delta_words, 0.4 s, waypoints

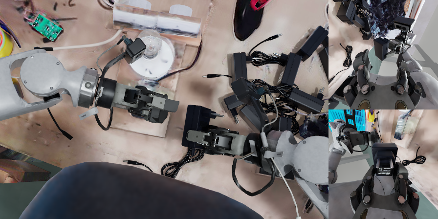R 67 806 81, -81 54 23, 55 83 -1, 53. L 11 783 135, 96 19 -20, 19 -98 -5, 73. Camera 1007, 0 99 17, 100 0 0

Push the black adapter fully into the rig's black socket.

R up 8 near 7 tipaway 1 cw 3 tipleft 13 close 41 L right 10 down 4 near 5 tipnear 1 ccw 2 tipright 6 close 1
